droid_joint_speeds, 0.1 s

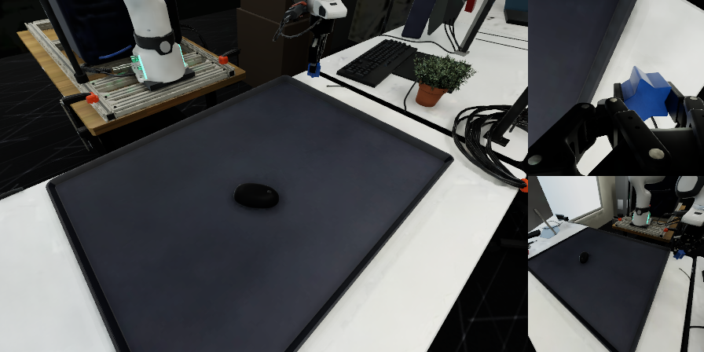R joints 25 19 20 -134 -14 151 31, 367 379 71, 0 -1 -100, -43 90 -1, 42. Camera 912 -364 469, -50 48 -72, 67 74 3

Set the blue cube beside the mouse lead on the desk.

[0.03, 0.09, -0.04, 0.01, -0.06, 0.08, 0.05, 0.98]
